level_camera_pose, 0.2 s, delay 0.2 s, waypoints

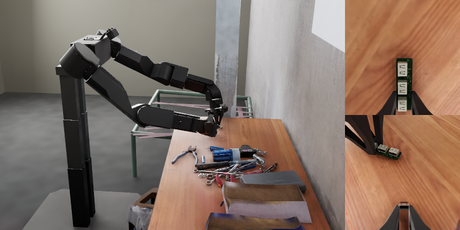R 221 780 1876, 51 52 69, 80 1 -60, 9. L 246 779 1984, 13 96 -24, -88 0 -48, 16. Camera 794, 0 34 94, 100 0 0
R555695719551552569580501440009 L561695746513596476412500452016

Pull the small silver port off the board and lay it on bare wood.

R555695720550552569581501441000 L561695747512597477413500452000
